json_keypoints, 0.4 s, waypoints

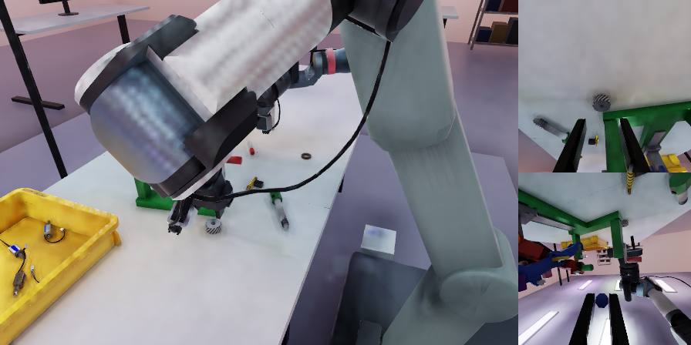R 286 -64 183, 22 94 -26, -96 26 13, 16. L 243 184 66, 4 -22 -98, 100 4 3, 42. Camera -87 676 538, 33 -77 -54, -92 -39 -1
{"right": {"points": [259.6, -177.2, 214.9, 302.6, -69.0, 180.8, 268.5, -59.8, 185.6]}, "left": {"points": [238.6, 209.5, 183.2, 274.2, 184.8, 67.1, 212.1, 182.3, 65.2]}}

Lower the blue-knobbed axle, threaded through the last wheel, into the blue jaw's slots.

{"right": {"points": [259.4, -177.0, 215.0, 294.9, -66.7, 182.0, 275.8, -61.6, 184.8]}, "left": {"points": [242.0, 200.5, 130.6, 273.7, 170.2, 14.6, 210.9, 167.3, 15.2]}}
